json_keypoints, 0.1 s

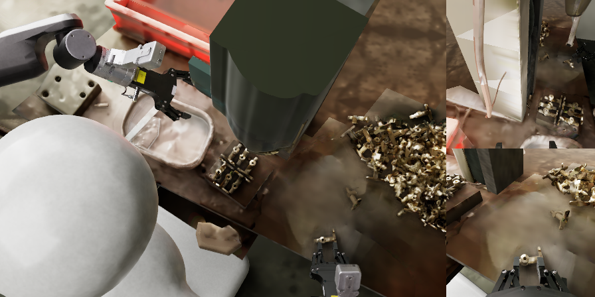R 263 -340 41, 74 47 -48, 54 -84 0, 25. L 362 83 150, 29 -77 -57, -94 -35 -1, 68. Camera 84 -183 1167, 21 14 -97, 54 -84 0
{"right": {"points": [173.4, -396.1, 98.2, 250.4, -320.6, 40.9, 274.7, -358.7, 41.1]}, "left": {"points": [327.1, 175.8, 217.8, 320.4, 68.0, 149.4, 403.1, 98.7, 149.9]}}

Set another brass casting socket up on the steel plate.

{"right": {"points": [178.7, -378.8, 87.9, 259.3, -307.5, 30.3, 281.3, -346.4, 30.4]}, "left": {"points": [327.1, 175.9, 217.8, 320.3, 68.0, 149.4, 403.3, 98.8, 149.9]}}
